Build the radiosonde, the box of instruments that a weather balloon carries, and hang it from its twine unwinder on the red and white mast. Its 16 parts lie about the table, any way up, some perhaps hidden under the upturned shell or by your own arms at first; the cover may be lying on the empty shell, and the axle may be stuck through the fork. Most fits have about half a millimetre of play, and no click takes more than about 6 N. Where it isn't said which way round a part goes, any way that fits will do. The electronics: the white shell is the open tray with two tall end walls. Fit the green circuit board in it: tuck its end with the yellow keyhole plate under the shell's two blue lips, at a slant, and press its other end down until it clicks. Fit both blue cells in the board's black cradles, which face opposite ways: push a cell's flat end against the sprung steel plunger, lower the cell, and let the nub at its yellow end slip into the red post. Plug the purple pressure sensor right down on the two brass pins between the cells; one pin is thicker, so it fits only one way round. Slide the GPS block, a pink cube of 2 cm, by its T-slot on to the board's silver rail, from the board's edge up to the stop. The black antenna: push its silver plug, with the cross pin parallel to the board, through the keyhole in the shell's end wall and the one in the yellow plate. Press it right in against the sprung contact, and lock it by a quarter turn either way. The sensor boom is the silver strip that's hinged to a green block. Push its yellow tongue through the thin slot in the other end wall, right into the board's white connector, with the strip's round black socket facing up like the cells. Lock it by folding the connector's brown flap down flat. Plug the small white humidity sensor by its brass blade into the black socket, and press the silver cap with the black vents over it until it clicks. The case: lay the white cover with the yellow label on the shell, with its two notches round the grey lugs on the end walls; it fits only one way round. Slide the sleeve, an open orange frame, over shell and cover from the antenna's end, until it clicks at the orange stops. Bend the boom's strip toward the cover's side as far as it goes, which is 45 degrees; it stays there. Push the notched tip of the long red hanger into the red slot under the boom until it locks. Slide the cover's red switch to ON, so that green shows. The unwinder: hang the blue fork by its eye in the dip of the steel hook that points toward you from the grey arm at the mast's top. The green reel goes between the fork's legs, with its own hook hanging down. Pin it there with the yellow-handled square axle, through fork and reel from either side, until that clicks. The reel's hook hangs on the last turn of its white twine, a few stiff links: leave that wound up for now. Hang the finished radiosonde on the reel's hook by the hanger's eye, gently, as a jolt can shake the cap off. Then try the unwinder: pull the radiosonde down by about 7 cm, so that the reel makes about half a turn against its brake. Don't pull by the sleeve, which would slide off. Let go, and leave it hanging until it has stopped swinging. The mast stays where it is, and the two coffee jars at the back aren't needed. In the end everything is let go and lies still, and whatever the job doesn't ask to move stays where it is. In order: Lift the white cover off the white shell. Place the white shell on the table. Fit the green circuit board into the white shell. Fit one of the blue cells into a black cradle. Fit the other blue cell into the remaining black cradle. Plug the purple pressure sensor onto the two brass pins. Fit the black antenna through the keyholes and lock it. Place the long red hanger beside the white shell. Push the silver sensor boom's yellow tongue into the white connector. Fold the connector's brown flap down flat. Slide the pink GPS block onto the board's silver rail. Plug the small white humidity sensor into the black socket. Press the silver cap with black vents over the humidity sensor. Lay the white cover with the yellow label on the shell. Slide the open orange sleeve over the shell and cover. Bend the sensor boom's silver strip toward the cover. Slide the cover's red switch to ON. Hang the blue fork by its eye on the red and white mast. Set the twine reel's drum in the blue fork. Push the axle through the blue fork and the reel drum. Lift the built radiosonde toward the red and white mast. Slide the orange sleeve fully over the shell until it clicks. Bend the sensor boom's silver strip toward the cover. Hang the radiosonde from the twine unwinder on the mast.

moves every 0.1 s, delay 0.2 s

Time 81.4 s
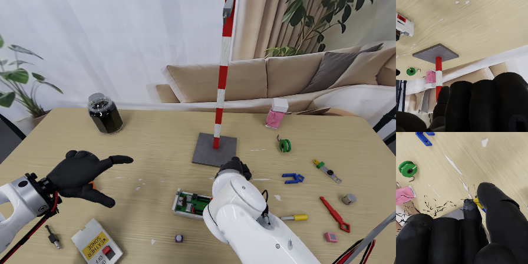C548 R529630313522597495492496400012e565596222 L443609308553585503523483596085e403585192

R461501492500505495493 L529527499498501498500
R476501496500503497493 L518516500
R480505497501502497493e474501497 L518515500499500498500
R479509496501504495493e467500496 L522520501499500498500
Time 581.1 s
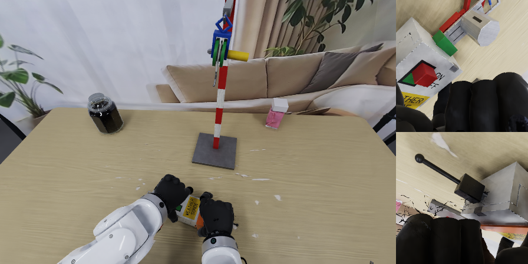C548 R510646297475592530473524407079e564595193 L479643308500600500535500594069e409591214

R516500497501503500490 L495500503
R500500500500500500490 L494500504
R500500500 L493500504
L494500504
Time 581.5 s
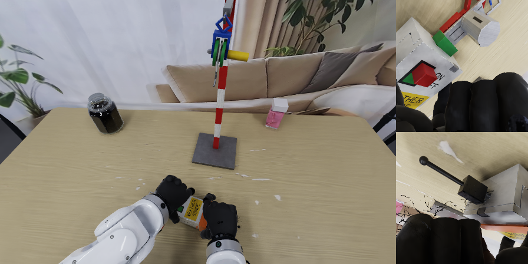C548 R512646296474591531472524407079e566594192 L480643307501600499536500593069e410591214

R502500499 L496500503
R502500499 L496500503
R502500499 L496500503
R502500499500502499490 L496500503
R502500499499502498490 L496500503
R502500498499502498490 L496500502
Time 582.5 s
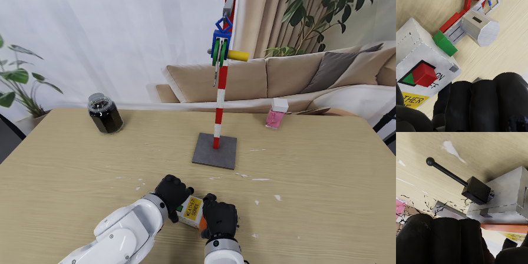C548 R513645296478593531472524407079e565595192 L480643307500600500535500594069e409591214

R500500499498502497490 L497500502
R500500499498502497490 L497500502
R500500499499502497490 L497500502
R500500499499501497490 L497500502
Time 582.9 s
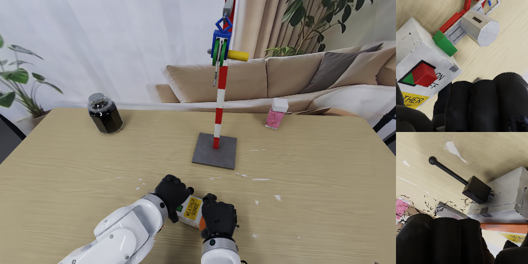C548 R513645296482594530470524407079e563595193 L480643307500600500535500594069e409591214

R500500499498502497490 L497500502
R501500499498502498490 L498500502
R501500499499502498490 L498500501
R501500499499502497490 L498500501
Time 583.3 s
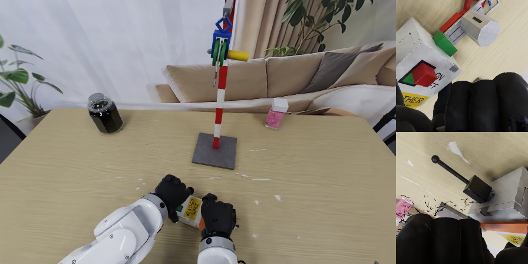C548 R513645296486595529470523408078e561596193 L480643308500600500535500594069e409591214

R501500499499502497490 L498500501
R501500499498502498490 L498500501
R501500499498502498490
R501500499499503497490
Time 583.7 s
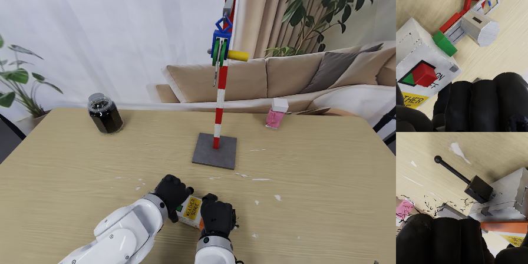C548 R513644295489595528469523408078e560596193 L480643308500600500535500594069e409591214

R502500498499503497490
R501501498499502498490 L499500501
R501500499498502497490
R501500499498502498490
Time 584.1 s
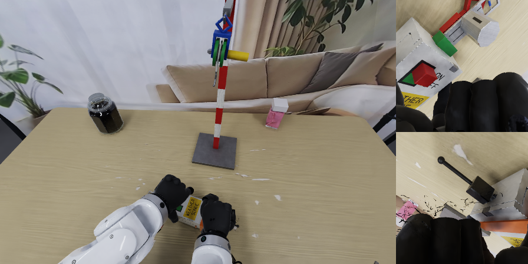C548 R514644295493596527467523409078e558596194 L479643308500600500535500594069e409591214

R501501499499502499490
R502501498
R503501498499502499490 L499500500
R503501498
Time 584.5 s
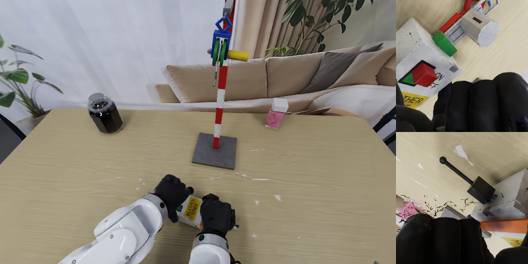C548 R514644295495597526466523409078e556596194 L479643308500600500535500594069e409591214

R503501498500502499490
R503501498
R502501498499502500490 L500500500
R502501498
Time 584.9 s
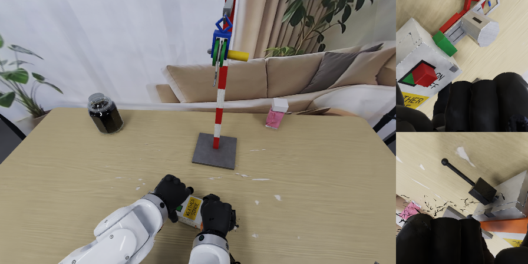C548 R514644295496597526465523409078e556596194 L479643308500600500535500594069e409591214

R503501498499502500490
R503501498
R503501498
R504501498
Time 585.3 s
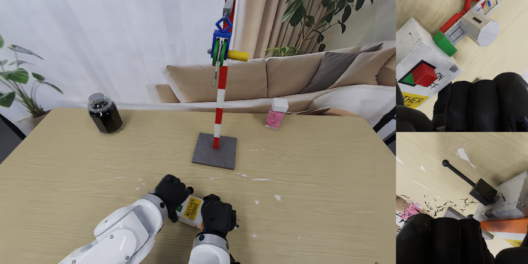C548 R515644294496597526464523409078e556596194 L479643308500600500535500594069e409591214

R504501498500500500490
R504501498 L500500499
R503501499500499501490
R503502499500498501490
R503501499
R504501499500498500490 L501500499
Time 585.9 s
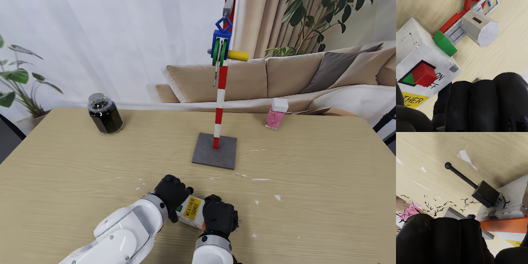C548 R515644294495596526465522409078e558596193 L479643308500600500535500594069e409591214

R504501499
R504501499500498501490
R503501499
R503501499
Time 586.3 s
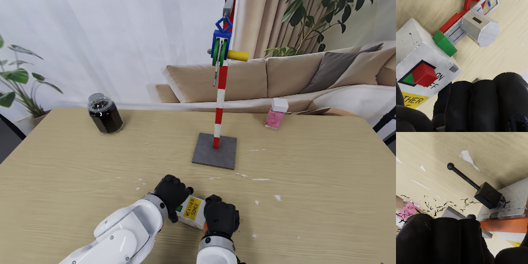C548 R516644294493596526468523408078e560596193 L479643308500600500534500594069e410591214

R502501499
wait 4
R504500499
R506500498
R509500497
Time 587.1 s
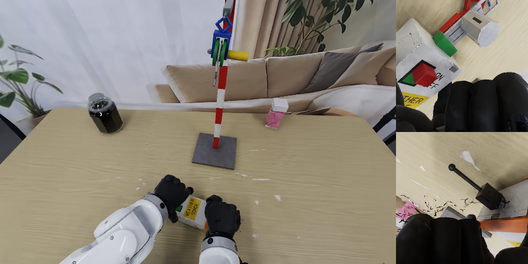C548 R517644294492596526469522408078e562595192 L479643307500600500534500594069e410591214

R510499497
R510499497
R509500498
R508500498
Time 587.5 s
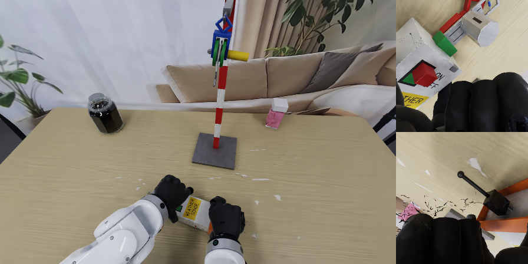C548 R520644293492596526468522408077e564595191 L479643307500600500534500594069e410591214

R508499498
R508500498
R508500498
R506500499
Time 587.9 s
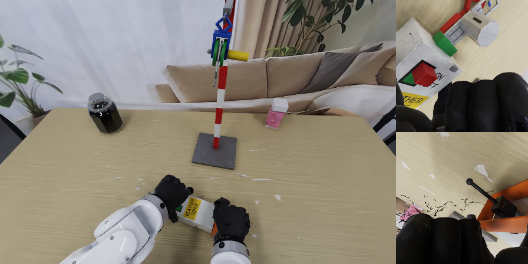C548 R523644292492596526468522408077e566594190 L479643307500600500534500594069e410591214

R503500500
hold
hold
hold
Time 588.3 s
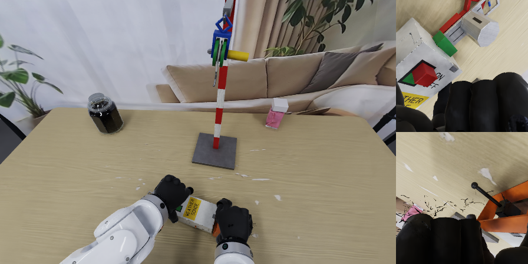C548 R524644291492596526468522408077e567593189 L479643307500600500534500594069e410591214

R501498500500501495490
R502497501499502491490
R498498501498502492514
R498498502498502493512
R499499501499501496511
R499497503
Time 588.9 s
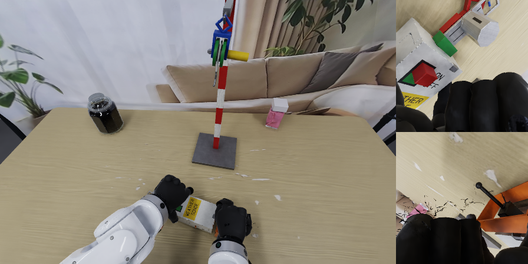C548 R525644291504597523468523408080e564594190 L479643307500600500534500594069e410591214

R500496503502499500510
R501497503502499500510
R503495502502500500505
R505494501
